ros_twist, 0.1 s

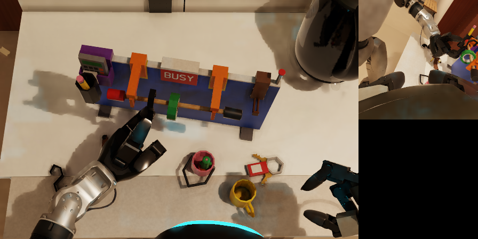R 201 -166 190, -8 94 -33, 86 23 45, 32, tips -30 63 127, -27 102 122, -56 44 54. L 317 95 176, 41 -53 74, 81 -17 -56, 23, tips 7 71 130, 3 100 133, 43 41 59. Camera 16 30 871, 40 2 -92, 10 -100 2

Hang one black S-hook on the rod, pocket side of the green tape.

right_twist: {linear: {x: -0.006, y: 0.001, z: 0.000}, angular: {x: 0.00, y: 0.00, z: 0.00}}
right_gripper: {position: 0.030}
right_thumb: {thumb_x: 0.000, thumb_y: 0.000, thumb_z: 0.000}
right_index: {index_x: 0.000, index_y: 0.000, index_z: 0.000}
right_middle: {middle_x: 0.000, middle_y: 0.000, middle_z: 0.000}
left_twist: {linear: {x: -0.001, y: -0.004, z: 0.001}, angular: {x: 0.00, y: 0.00, z: 0.00}}
left_gripper: {position: 0.008}
left_thumb: {thumb_x: 0.000, thumb_y: 0.000, thumb_z: 0.000}
left_index: {index_x: 0.000, index_y: 0.000, index_z: 0.000}
left_middle: {middle_x: 0.000, middle_y: 0.000, middle_z: 0.000}
